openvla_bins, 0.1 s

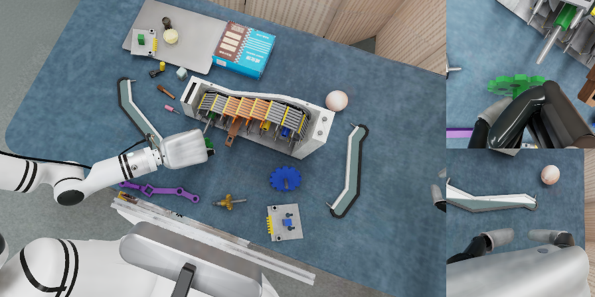R 447 68 535, -24 -33 91, 31 -92 -25, 17, tips 3 100 117, -8 118 144, -14 81 85, -30 80 74, -46 82 66. L -70 11 701, 21 16 96, 96 -20 -17, 19, tips 7 98 120, 27 116 143, 22 86 74, 40 82 70, 57 84 62. Camera 751, 1 -25 -97

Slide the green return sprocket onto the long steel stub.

128 128 128 128 128 128 57 128 128 128 128 128 128 128 128 128 128 128 128 128 128 128 128 126 127 139 126 136 0 128 128 128 128 128 128 128 128 128 128 128 128 128 128 128
